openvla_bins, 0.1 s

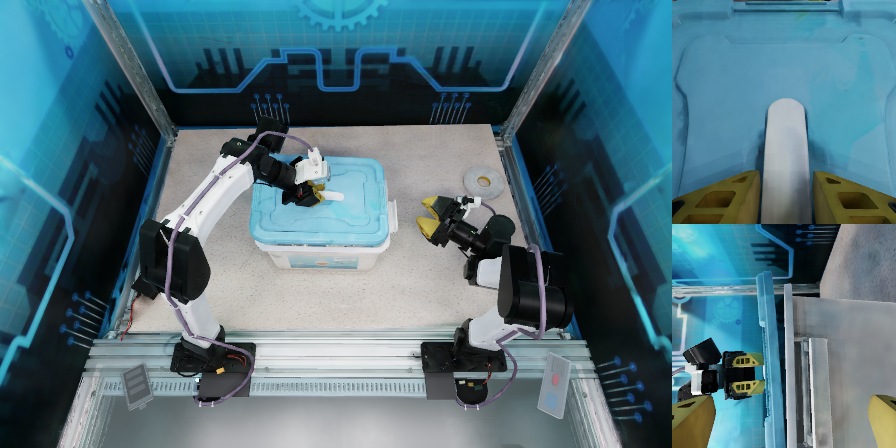R 220 -30 924, -80 -51 31, 1 50 86, 75. L -39 -74 890, 73 29 62, 2 89 -45, 24. Camera 959, 0 -50 -87

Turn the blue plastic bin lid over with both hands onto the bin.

128 128 128 128 128 128 207 128 128 128 129 128 128 36
